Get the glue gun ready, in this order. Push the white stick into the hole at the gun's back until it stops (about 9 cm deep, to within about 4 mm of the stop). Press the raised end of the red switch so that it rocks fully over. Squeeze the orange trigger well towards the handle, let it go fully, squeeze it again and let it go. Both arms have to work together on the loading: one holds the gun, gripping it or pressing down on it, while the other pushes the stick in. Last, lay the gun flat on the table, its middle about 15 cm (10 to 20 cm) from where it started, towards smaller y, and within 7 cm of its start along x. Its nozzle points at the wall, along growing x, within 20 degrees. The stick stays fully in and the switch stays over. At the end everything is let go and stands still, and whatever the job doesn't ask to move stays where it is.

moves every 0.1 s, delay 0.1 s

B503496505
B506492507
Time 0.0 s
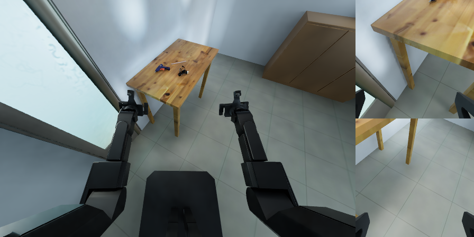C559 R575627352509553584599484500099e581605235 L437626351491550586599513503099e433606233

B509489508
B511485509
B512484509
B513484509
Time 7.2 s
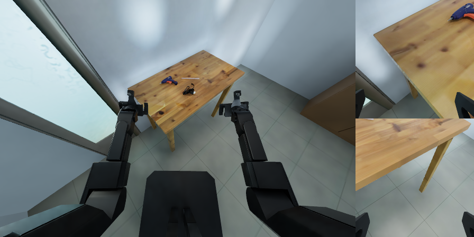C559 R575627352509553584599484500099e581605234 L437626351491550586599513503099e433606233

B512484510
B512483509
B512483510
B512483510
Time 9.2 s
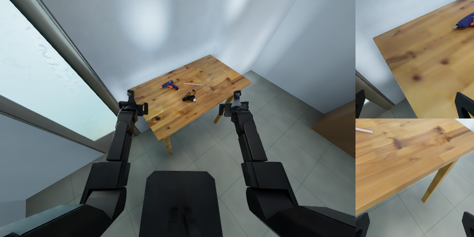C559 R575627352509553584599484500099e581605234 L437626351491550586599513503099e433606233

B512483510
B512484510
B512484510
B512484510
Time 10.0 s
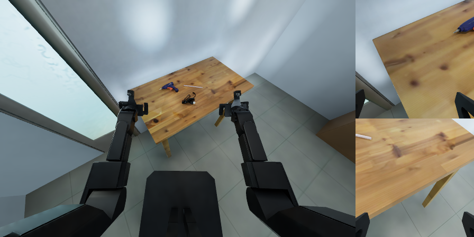C559 R575627352509553584599484500099e581605234 L437626351491550586599513503099e433606233

B513483510
B512483510
B512483509
B512484509
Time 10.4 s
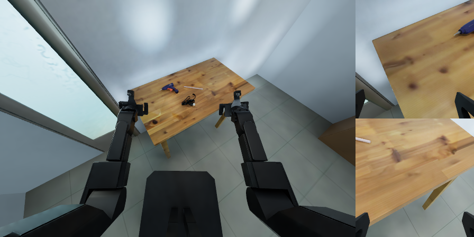C559 R575627352509553584599484500099e581605234 L437626351491550586599513503099e433606233

B512484509
B512484510
B512484510
B512483510
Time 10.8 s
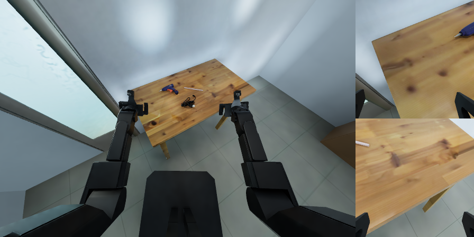C559 R575627352509553584599484500099e581605234 L437626351491550586599513503099e433606233

B512483510
B512483509
B512483509
B512484510
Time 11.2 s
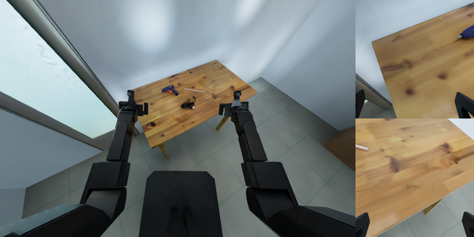C559 R575627352509553584599484500099e581605234 L437626351491550586599513503099e433606233

B512484510
B512484510
B512483510
B512483510
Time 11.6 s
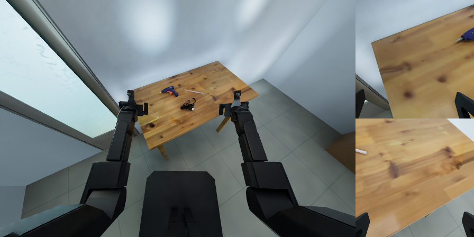C559 R575627352509553584599484500099e581605234 L437626351491550586599513503099e433606233

B513483509
B513483509
B513483509
B512483510
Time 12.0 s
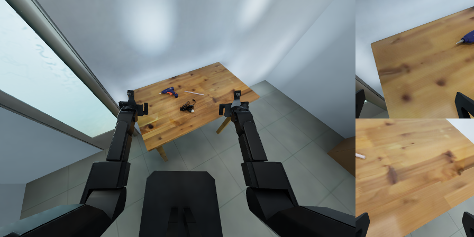C559 R575627352509553584599484500099e581605234 L437626351491550586599513503099e433606233

B512484510
B512484510
B512484510
B512484510
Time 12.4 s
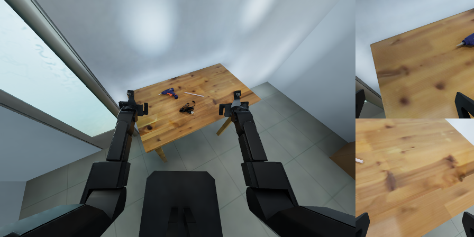C559 R575627352509553584599484500099e581605234 L437626351491550586599513503099e433606233

B512483510
B512483510
B512483509
B512483509
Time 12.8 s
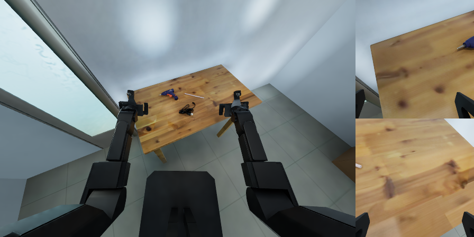C559 R575627352509553584599484500099e581605234 L437626351491550586599513503099e433606233

B512483509
B512483510
B512484510
B512484510
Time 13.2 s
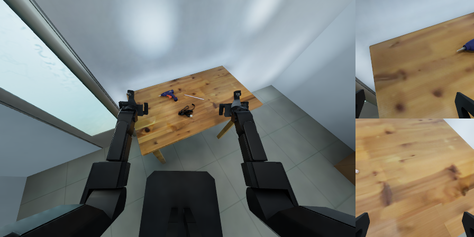C559 R575627352509553584599484500099e581605234 L437626351491550586599513503099e433606233

B512484510
B512484509
B512483509
B512483510
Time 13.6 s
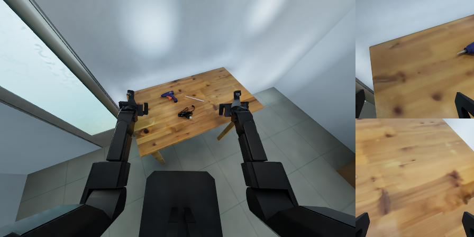C559 R575627352509553584599484500099e581605234 L437626351491550586599513503099e433606233

B512483510
B512483510
B512483509
B512484509
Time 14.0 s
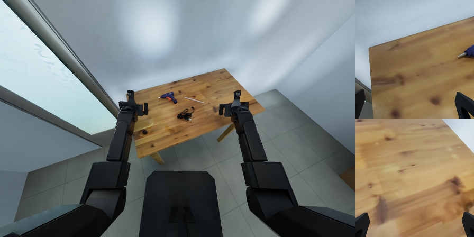C559 R575627352509553584599484500099e581605234 L437626351491550586599513503099e433606233

B512484509
B512484510
B512484510
B512483510
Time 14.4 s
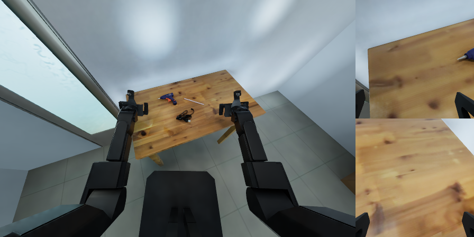C559 R575627352509553584599484500099e581605234 L437626351491550586599513503099e433606233

B512483510
B512483510
B512483510
B512483509
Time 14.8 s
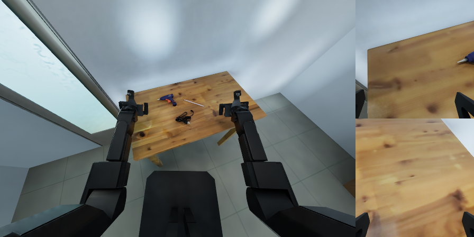C559 R575627352509553584599484500099e581605234 L437626351491550586599513503099e433606233

B512483509
B512484509
B512484510
B512484510
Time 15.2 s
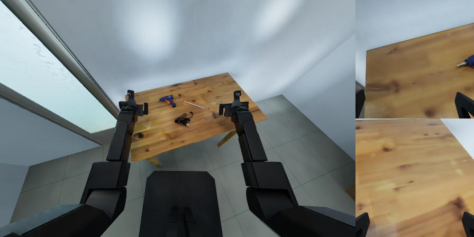C559 R575627352509553584599484500099e581605234 L437626351491550586599513503099e433606233

B512484510
B512483510
B512483510
B512483509
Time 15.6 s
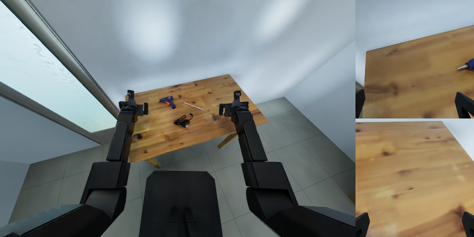C559 R575627352509553584599484500099e581605234 L437626351491550586599513503099e433606233

B512483509
B512483510
B509487507
B506491504
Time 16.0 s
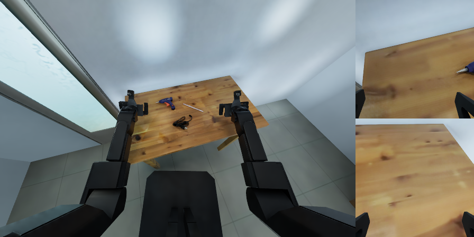C559 R575627352509553584599484500099e581605234 L437626351491550586599513503099e432606233

B503495502
hold
hold
hold
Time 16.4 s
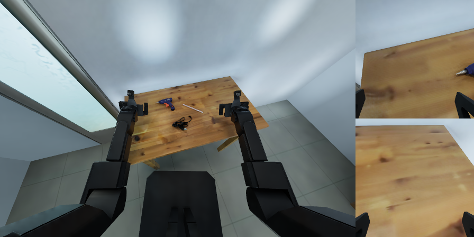C559 R575627352509553584599484500099e582605234 L437626351491550586599513503099e434606233

hold
R492503501499493501460 L512503503496497498460
R484505502499486502460 L523505505492495497460
R486506501498484501460 L537501511492495495474
R488509501497483500471 L539501512492495494495
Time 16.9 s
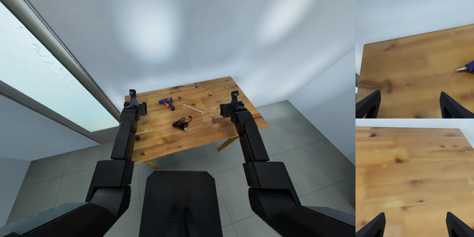C559 R569628352493554584598487516049e585604235 L443627352486558580599510509056e439607236

R487508504498483501487 L536504511491495495500
R488507506498484501500 L535506509490495496500
R488508505498484501500 L536506509491495495500
R487508504497484501500 L537505510491496495500e519495526
